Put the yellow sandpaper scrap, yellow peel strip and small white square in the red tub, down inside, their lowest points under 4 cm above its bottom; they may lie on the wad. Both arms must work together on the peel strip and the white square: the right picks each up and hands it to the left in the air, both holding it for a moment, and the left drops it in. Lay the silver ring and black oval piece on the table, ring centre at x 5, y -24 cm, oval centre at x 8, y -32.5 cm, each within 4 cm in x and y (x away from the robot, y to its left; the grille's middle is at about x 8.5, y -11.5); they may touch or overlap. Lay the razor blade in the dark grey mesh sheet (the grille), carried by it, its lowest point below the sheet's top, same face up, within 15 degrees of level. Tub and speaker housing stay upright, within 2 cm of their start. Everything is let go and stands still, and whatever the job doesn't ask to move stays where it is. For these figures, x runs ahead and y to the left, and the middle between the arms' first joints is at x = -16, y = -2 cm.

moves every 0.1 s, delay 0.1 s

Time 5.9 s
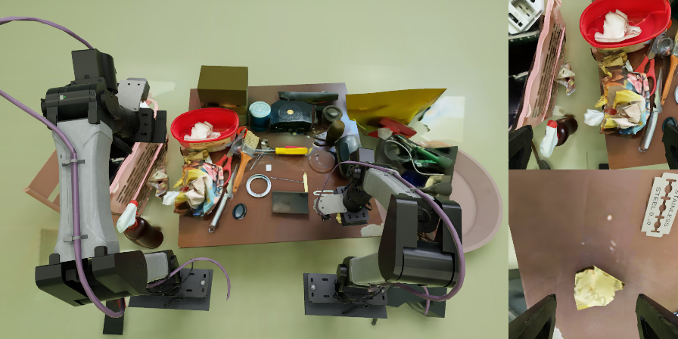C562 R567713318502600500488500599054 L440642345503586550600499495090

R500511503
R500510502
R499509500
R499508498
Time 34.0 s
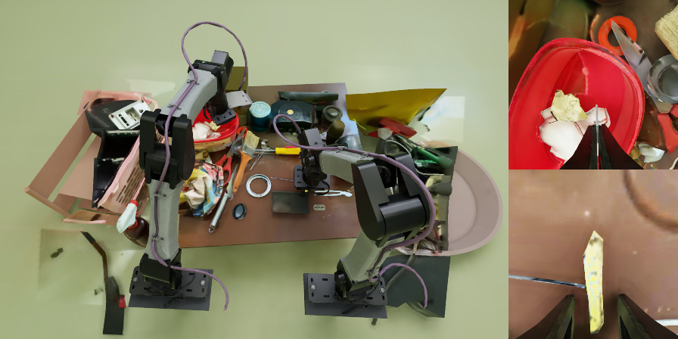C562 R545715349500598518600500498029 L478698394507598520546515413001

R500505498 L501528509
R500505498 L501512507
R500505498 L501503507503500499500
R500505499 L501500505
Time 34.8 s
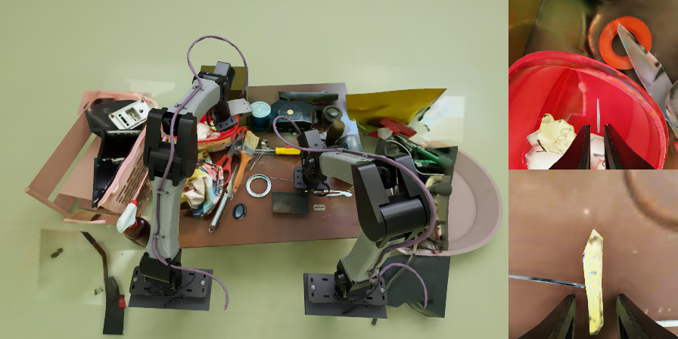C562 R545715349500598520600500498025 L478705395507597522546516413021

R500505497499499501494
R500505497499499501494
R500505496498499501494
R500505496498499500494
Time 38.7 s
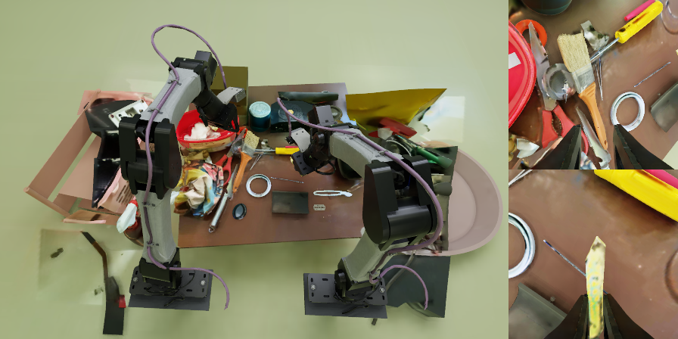C562 R532697357469594515576515563010 L492680373558582501574449456021

R473466507512458516500 L528469472475478466500
R473465506516460518500 L527470473476479468500
R472464508518460519500 L525468478479481470500
R472464511518461520500 L524473485486485476500
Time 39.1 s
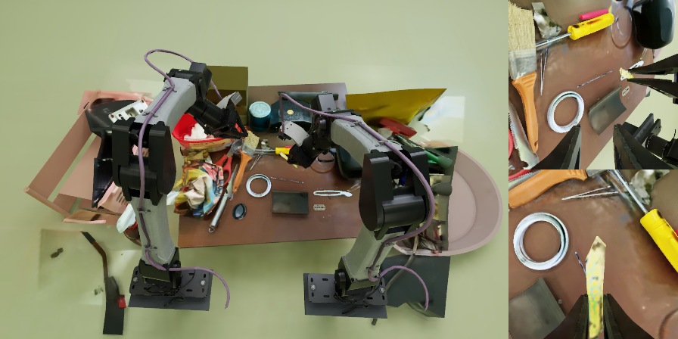C562 R525691359451586511545514588010 L499677364577564496563424488021

R473463511518462520500 L524478490491489481500
R476465509517467519500 L522484496496494487500
R479467504514471517500 L522488499500497490500
R484471501511478514500 L517488499502499493500
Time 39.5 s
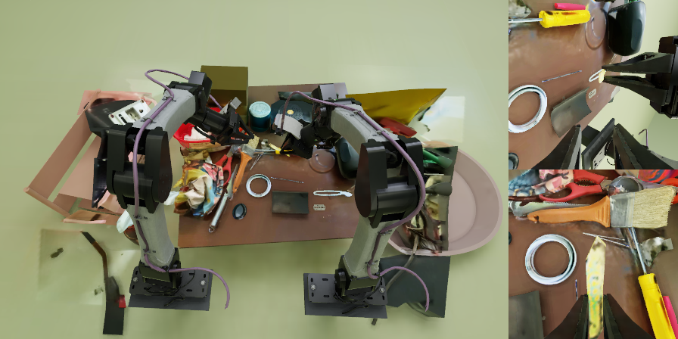C562 R520686362438578507517505598010 L503676363582557498557418499021

R488475500508484511500 L510489498502499495500
R492479498504490509500 L505487498502500496500
R494482498502494507500 L503486497502500496500
R496483499501497506500 L503487496502500496500
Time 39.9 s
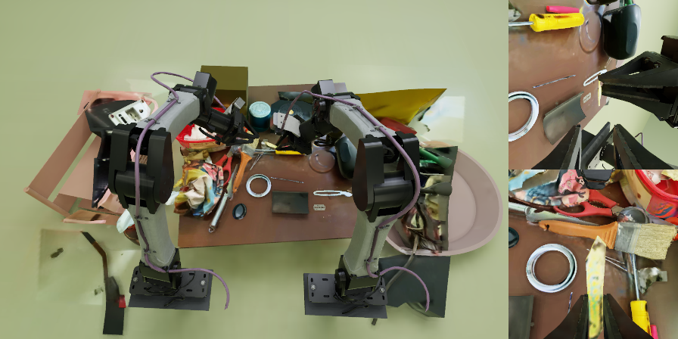C562 R518683362433574503503499600010 L505676363583556498556417500021

R497483499501499505500 L503487496503501496500
R497484500500499504500 L503488496503501497500
R498484500500500504500 L502491497502501498500
R498485501500500504500 L501497498
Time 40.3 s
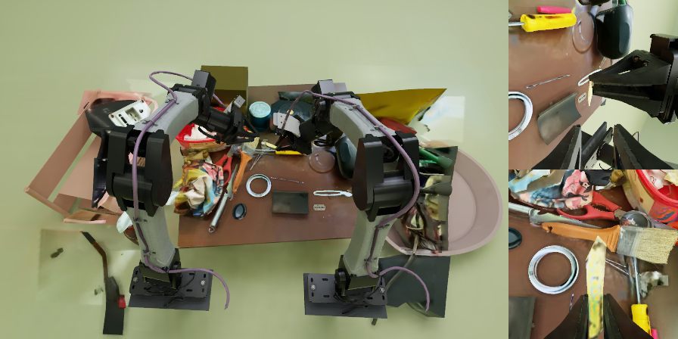C562 R518682362432573502503499600010 L505673363585553500553415498021

R499490500 L501501498
R499494499 L501502499
R499496499
R499497500
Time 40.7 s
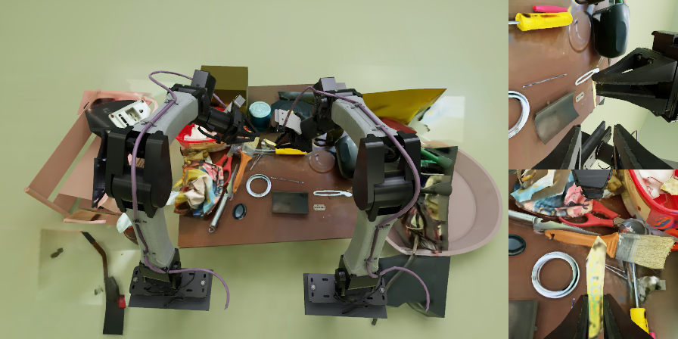C562 R517680362430571502503500600010 L506673362585553499553415498021

R500497501
R500497501
R500497501
hold
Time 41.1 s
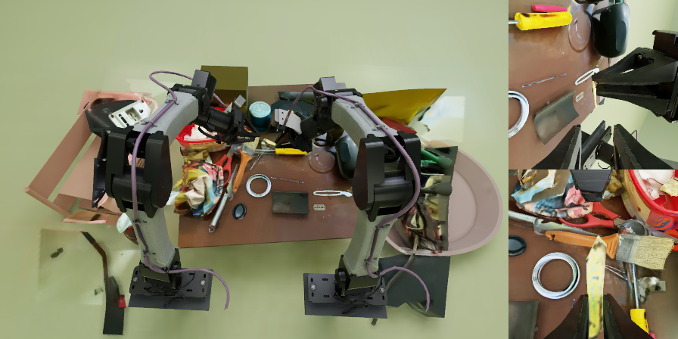C562 R517680362430571502503500600010 L506673362585553499553415498021

hold
hold
hold
hold
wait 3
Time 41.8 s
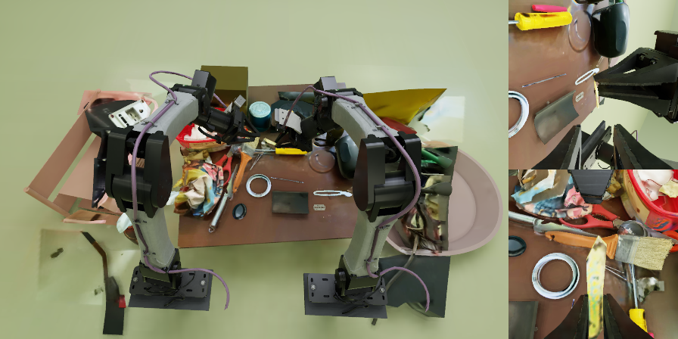C562 R517679362430571502503499600010 L506673362585553499553415498021

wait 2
L505503501
L511506501
L515509502
L516512502
L513515502498498501500
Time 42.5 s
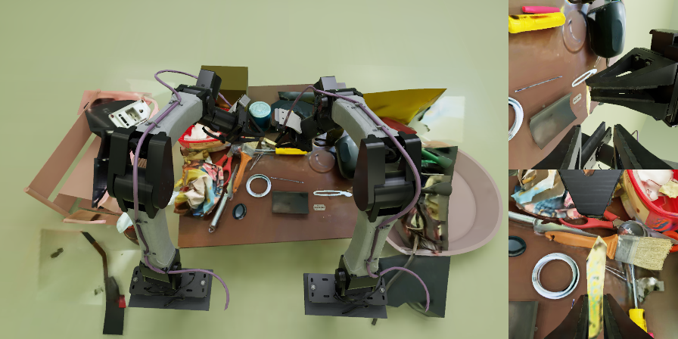C562 R517679362430571502503499600010 L511673362585552498552415494021

L510517502497497501500
L507516503497497501500
L504515503497497501500
L503514502497498502500
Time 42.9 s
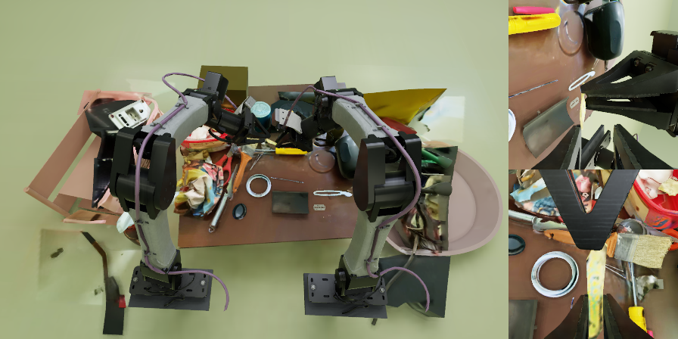C562 R518680362430571503503499600010 L513674362586551499551414495021

L501514501497498502500
R498500499 L501513501497498502495
R498500499 L501513501497499502495
R498499499 L501513500498499502494
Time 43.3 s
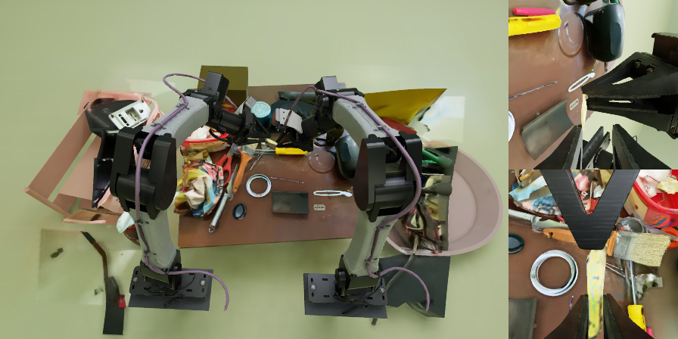C562 R518680362431572503504499600010 L513675363586552500552415496016

R498499499 L501511500498499501494
R497499499 L501510500498499501494
R496498498 L501507499
R496498498 L501506499
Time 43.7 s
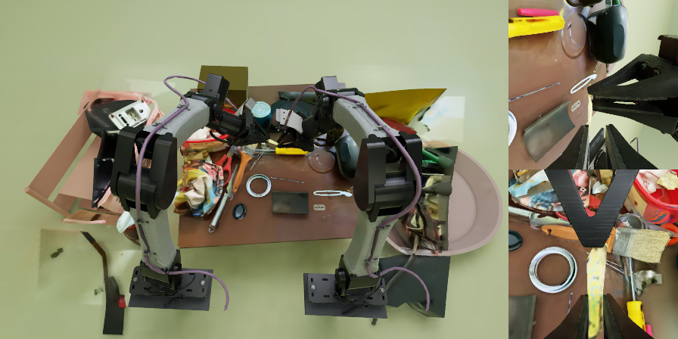C562 R519680363432573504504499600010 L513676363586552500552414497010

R495497498 L500505499
R495497498 L500504499
R495497498 L500504498499500501495
R495497498 L500504498499500501495
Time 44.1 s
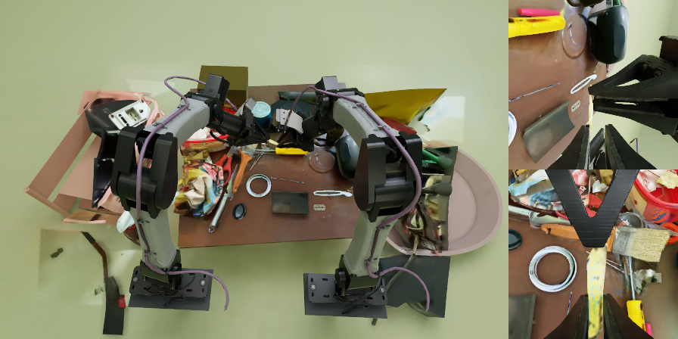C562 R519680363432573504504499600009 L513676363585552500552415498005

R495497498 L501502498500501501495
R494497498 L501500499
R495497499
R495497499
R495497499 L501499499500501500507
R495497499
R495497499
R495497499
R495498499
R495498499
R496498499
R496498499
R496498499
R496498499
R496498499
R496498499
R496498499
R496498499
R496498499 L501499499500501500517
R496498499 L501499499500501500517
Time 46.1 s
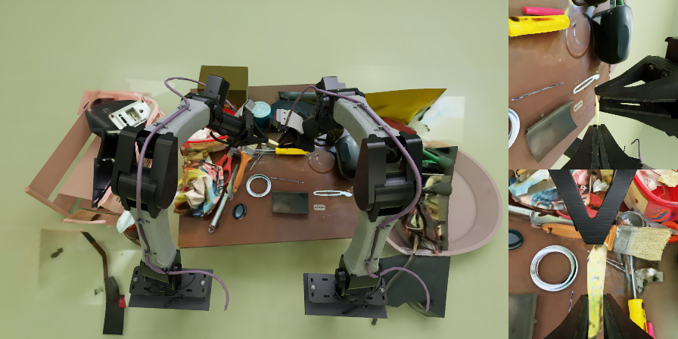C562 R519681362432573503504500600009 L513676363586552500552414498010

R496497499 L501500499500501500511
R497497500 L500503500
R497497500 L499503500
R497497500 L499504500
R497497500 L502505500
R497497500 L505507500
R497497500 L507508500
R497497500 L509510500
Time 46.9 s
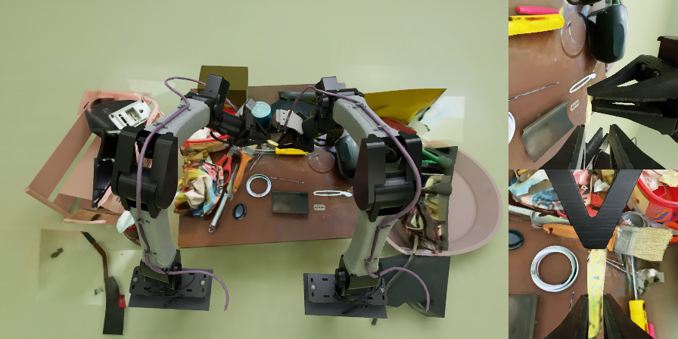C562 R519681362432573503504500600009 L514676363586551500551414498016

R497497499 L510510500
R497497499 L511511499
R496497498 L511510498
R496496498 L510510498
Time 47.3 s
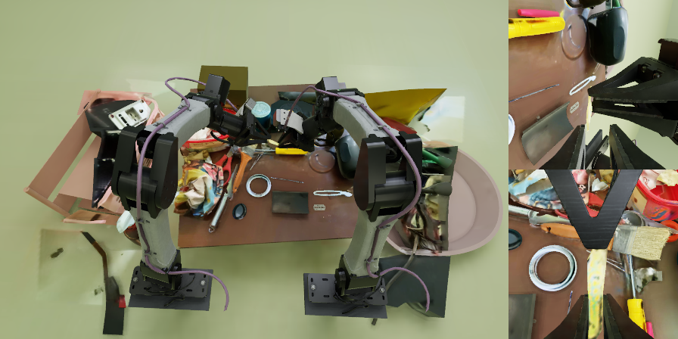C562 R520681363432574504505500600009 L514676363586551501551414499016

R495496497500498503500 L510510498
R495496497500498503500 L510510497
R495496497500498503500 L509510497
R495496497500498503500 L509509497
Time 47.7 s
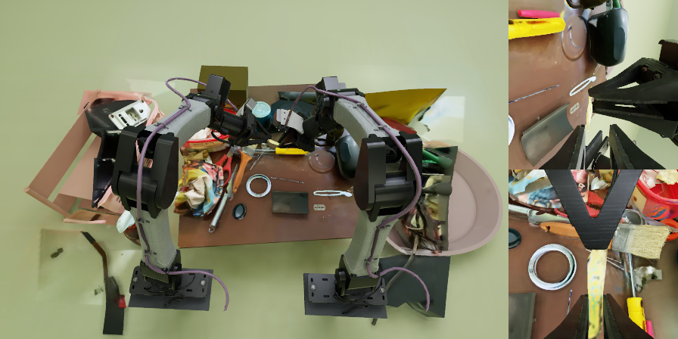C562 R520681363433574504505500600009 L514677363586551501551414499016

R495496497500498503500 L509509497
R494496497500498503500 L509509497
R494496497500498503500 L509509497
R494496497500498503500 L509509497
R494496497500498503500 L509509497
R495496497500498503500 L509509497
R494496497500498503500 L509509497
R494496497500498503500 L502505497500502502510
R495496497500498503500 L495501497500502502510
R495496497500498503500 L491498497500502502506
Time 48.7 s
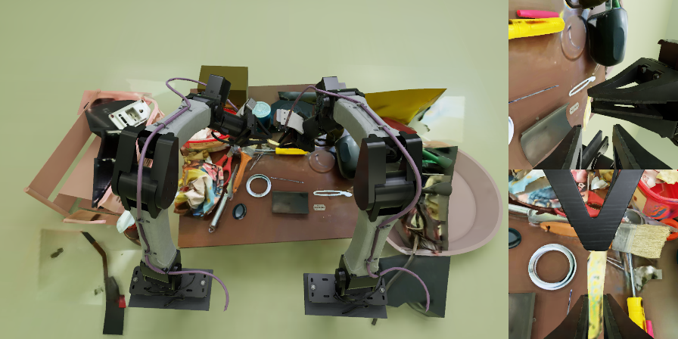C562 R520681363433574504505500600009 L514677363586552501552414499025

R495496498500498503500 L487495497
R497496499 L488493498
R500497500 L490492500
R503499501 L493492501
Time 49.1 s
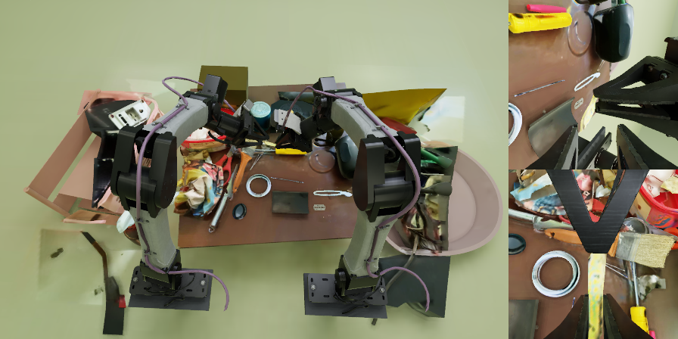C562 R517680362430571502502500600009 L511677362584554499554416499026

R504500502 L495493501
R505501502 L496493502
R510506503500503494500 L497491502
R519514505500505489500 L496487503503500498500
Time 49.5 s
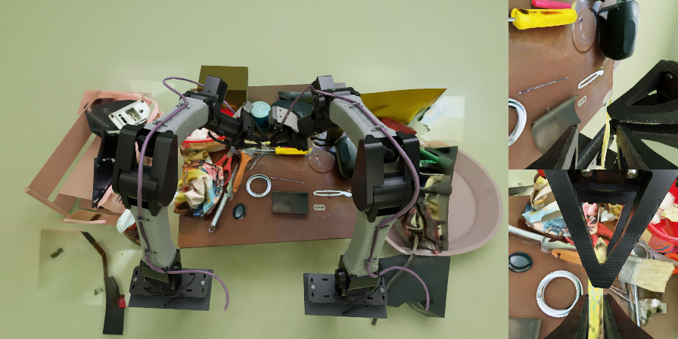C562 R513675361423564500499499600009 L511679362584555497555416500026

R520517505500505488500 L495485503503500498500
R519517504500505488500 L496485503503500497500
R518516504500504488500 L498485503503500497500
R514515502499503489500 L498487503503499497500
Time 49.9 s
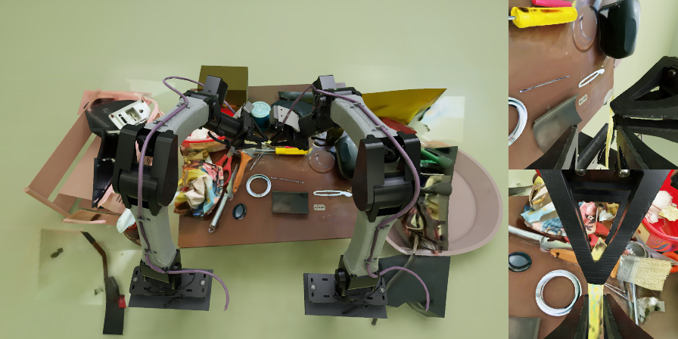C562 R515676362424565501501499600009 L511678362584555497555416499026

R511513501499502491500 L498488502502499498500
R508511500499502493500 L499490501502500498500
R506508500499501495500 L500492500
R503506499499501497500 L501495500
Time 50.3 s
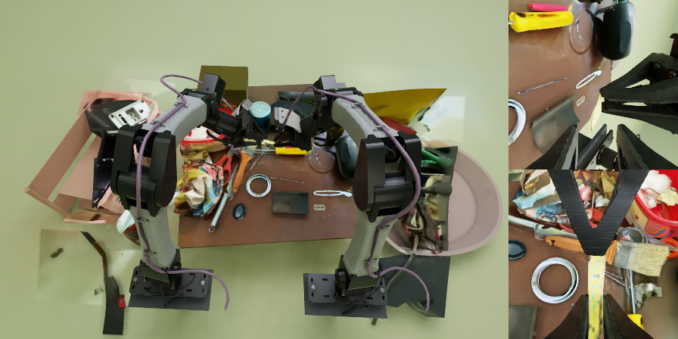C562 R517679362429571502502499600009 L511676362585553498553415498026

R502502500
hold
hold
hold
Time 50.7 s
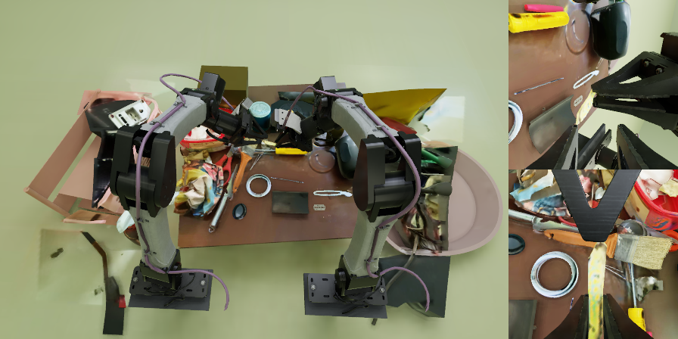C562 R518680362430572503503499600009 L510675363585552498552415497026

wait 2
L497502500500500499500
L494504501500500498500
L493506501500500495500
L493508500500500493500
L496511498499500491500
L498512498499501490500
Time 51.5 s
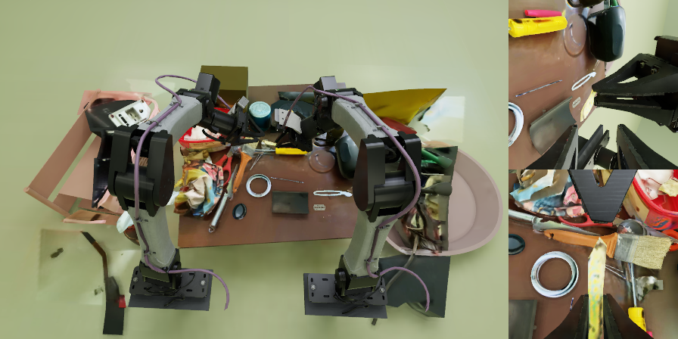C562 R518680362430572503503499600009 L508676363588547499547412498026

L500510499499501489500
L501509500499501488500
L501510499499501489500
L501511499497501490500
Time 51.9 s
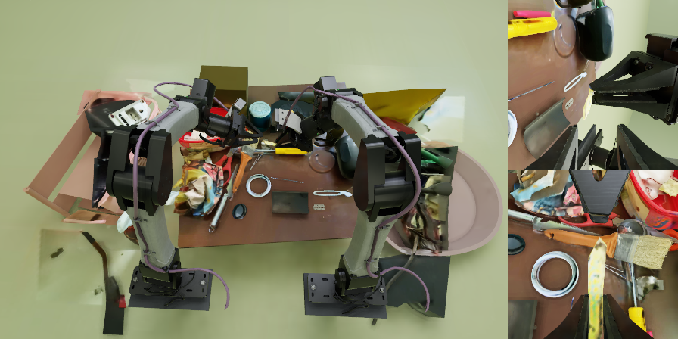C562 R518680362430572502503499600009 L508675363592538500538408496026

L501511500497501493500
L501512500496500495500
L501515499495500498500
L501517498494500499500
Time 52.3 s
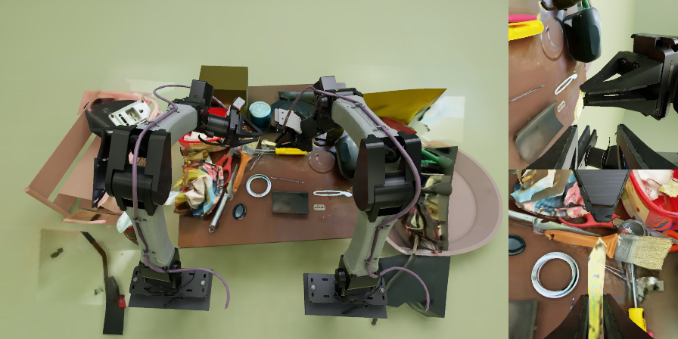C562 R517679362430571502502499600009 L508674364594533500533406494026

L500517498494500500500
L500517498494500500500
L500516498495500500500
L500511498497500500500
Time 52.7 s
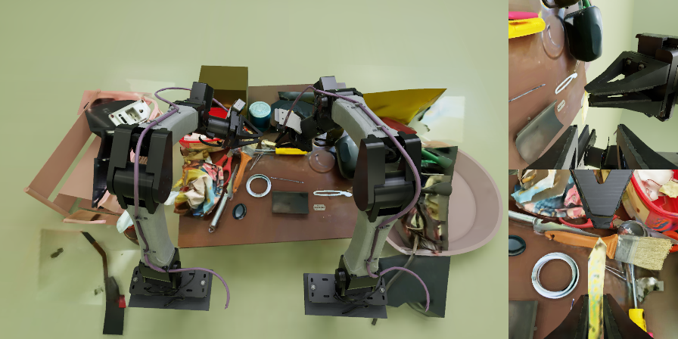C562 R517679362430571502502499600009 L508677363595533498533405497026

L500504499
hold
hold
hold
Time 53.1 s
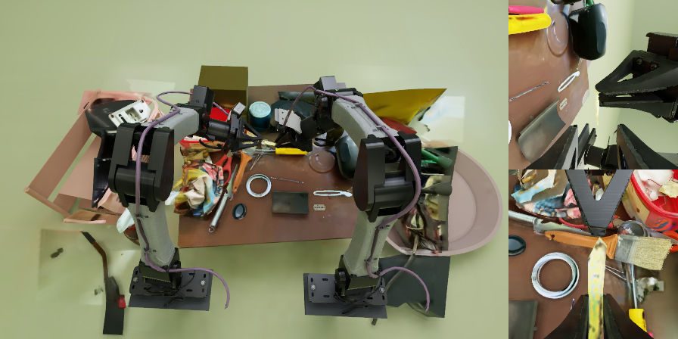C562 R517679362430571502502499600009 L508678363595532498532405498026

hold
L504501500
L508503499
L512504499
L514504500
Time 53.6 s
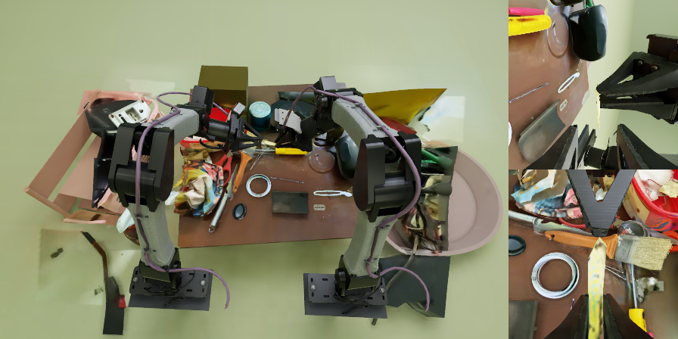C562 R517679362430571502502499600009 L508679363595532499532405499026

L515502500
L513502501
L509503501
L508503502
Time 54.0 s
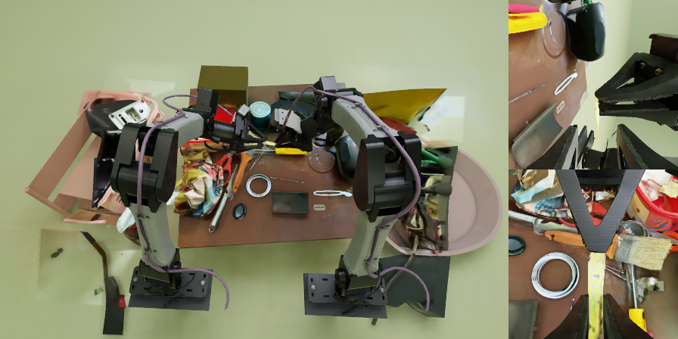C562 R517679362430571502502499600009 L512679363595531498531405499026

L506503501501499502495
L505503501501499502495
L503503501501499502495
L503502501
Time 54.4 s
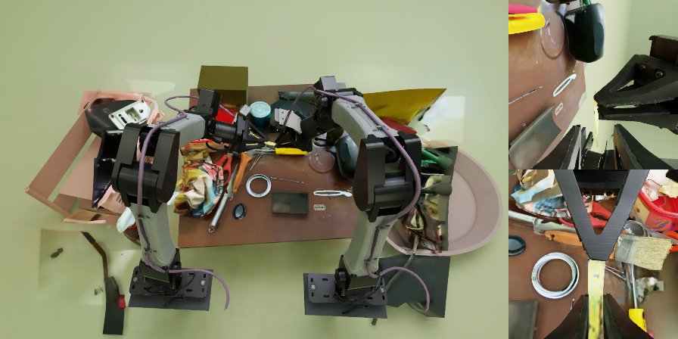C562 R517679362430571502502499600009 L513679363595530498530405500020

L503502501
L503502500
L502502500
hold
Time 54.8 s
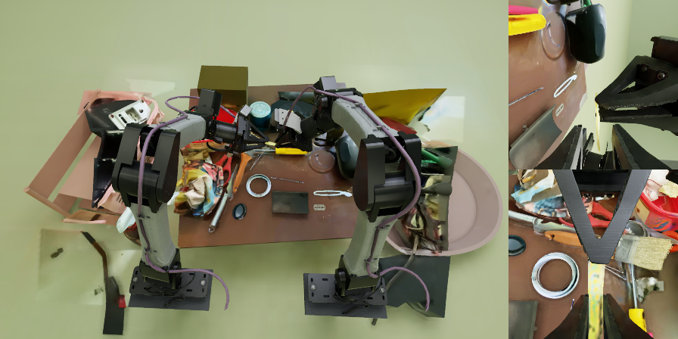C562 R517679362430571502502499600009 L513680363595532499532405499020

hold
hold
L500498500500500500495
L500498500500500500495
